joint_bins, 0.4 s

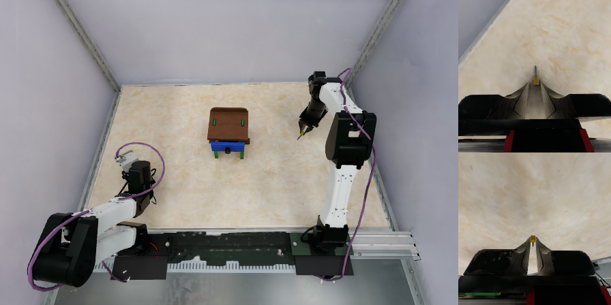R joints -2 129 110 -65 4 39, 438 -309 52, 8 -7 -99, -65 -76 0, 10. L joints -8 66 8 19 -35 -23, 251 355 19, 70 48 -54, 55 -83 -2, 28. Camera -108 -19 862, 48 3 -88, 0 -100 -3

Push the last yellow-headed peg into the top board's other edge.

128 128 128 128 128 128 0 128 130 127 131 127 128 84
